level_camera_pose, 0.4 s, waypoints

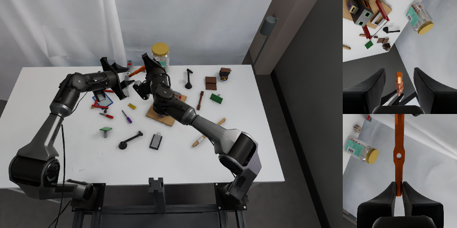R -60 583 555, -19 28 94, -44 -88 17, 10. L -162 621 525, 57 54 62, -46 -42 79, 45. Camera 951, 1 87 50, 100 -1 0
R485646389481528594456412517010 L459655381557554562454458579045

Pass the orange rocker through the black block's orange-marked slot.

R485646389481528594456412517000 L461654382558552562455458579045
